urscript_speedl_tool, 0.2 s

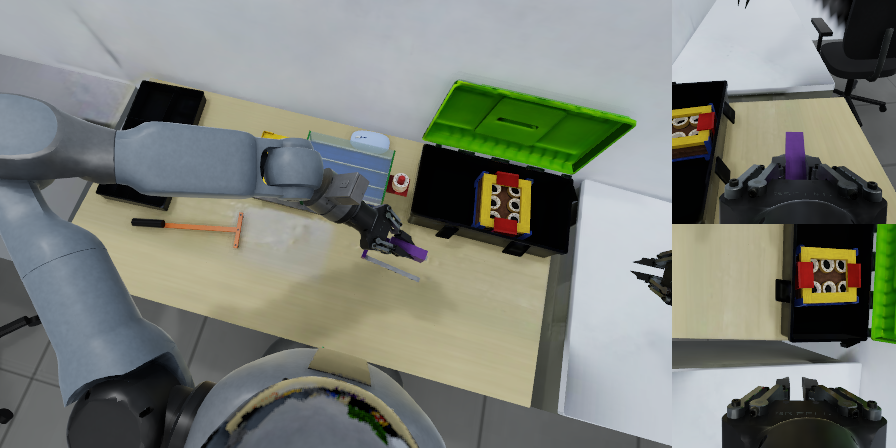R 538 678 137, 9 94 33, 23 -34 91, 14. L 149 737 181, 73 61 -31, -39 0 -92, 20. Camera 948, 0 95 31, 100 0 0

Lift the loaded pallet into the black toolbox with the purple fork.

speedl(in_tool([0.000, 0.000, 0.000, 0.00, 0.00, 0.00]), a=5) # right
rq_move(220) # right
speedl(in_tool([-0.127, -0.007, 0.046, -0.04, 0.09, 0.09]), a=5) # left
rq_move(255) # left
